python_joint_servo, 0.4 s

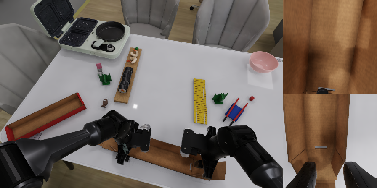R joints 23 93 -67 4 61 -66, 290 -156 93, 5 13 -99, 100 -4 4, 32. L joints -32 106 -66 -10 48 64, 293 82 32, 2 -14 -99, -100 1 -3, 83. Camera 105 -3 695, 54 12 -83, 22 -97 0
right.servo_j([0.399, 1.621, -1.166, 0.077, 1.061, -1.154])
right.gripper.move(0.032)
left.servo_j([-0.562, 1.858, -1.147, -0.171, 0.834, 1.120])
left.gripper.move(0.083)

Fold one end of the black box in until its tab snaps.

right.servo_j([0.391, 1.630, -1.151, 0.075, 1.083, -1.168])
right.gripper.move(0.033)
left.servo_j([-0.625, 1.933, -1.190, -0.018, 0.883, 0.969])
